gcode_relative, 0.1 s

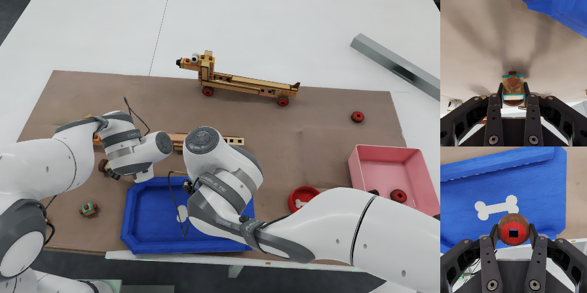R 298 37 164, 3 -2 -100, -9 -100 1, 51. L 440 409 36, 8 69 -72, -98 18 6, 32. Camera 0 -1 975, 51 1 -86, 6 -100 2

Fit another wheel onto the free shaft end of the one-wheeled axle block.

T1 G91 G1 X-0.1 Y7.0 Z-10.4 A-0.1 B0.0 C-0.3 S11.7
T2 G91 G1 X0.0 Y0.0 Z0.0 A0.0 B0.0 C0.0 S0.0
